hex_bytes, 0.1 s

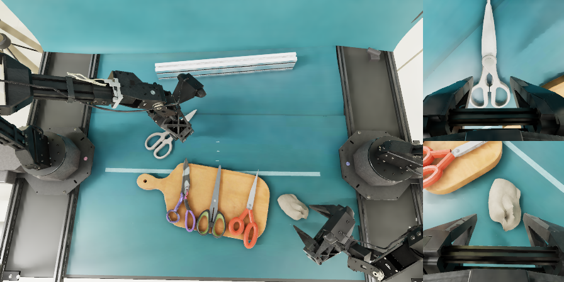R 250 768 9, -54 68 49, 69 3 72, 68. L -124 760 271, 3 100 0, 73 -2 -69, 55. Camera 806, -1 96 29, 100 1 0

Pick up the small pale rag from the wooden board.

7FA80281F80080080002B7FB7FD82480B7F880338C
